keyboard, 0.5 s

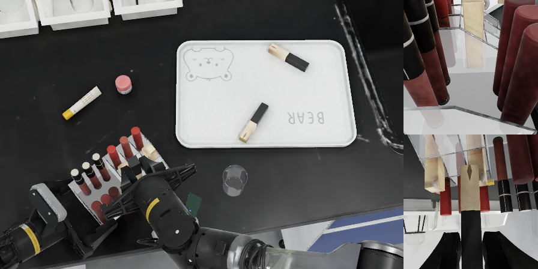R -111 814 304, -43 55 72, -86 0 -51, 16. L -210 942 280, 68 41 60, 66 -1 -75, 93. Camera 968, 0 91 41, 100 0 0

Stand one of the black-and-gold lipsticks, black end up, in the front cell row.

R> a2 f24 w1 k1 e1 l2 x16 L> x7
